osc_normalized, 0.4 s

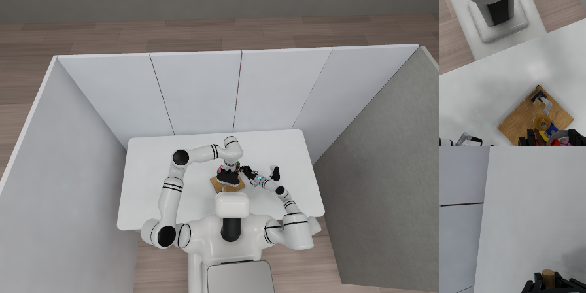R 427 -137 49, 66 50 -56, -52 -24 -82, 16. L 304 -32 239, -1 -1 -100, 34 94 -1, 50. Camera -120 43 1356, 48 -3 -88, -4 -100 1

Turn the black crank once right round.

[-0.007, -0.013, 0.003, 0.000, 0.000, 0.000, 0.76, 0.000, 0.000, 0.000, 0.000, 0.000, 0.000, -0.61]
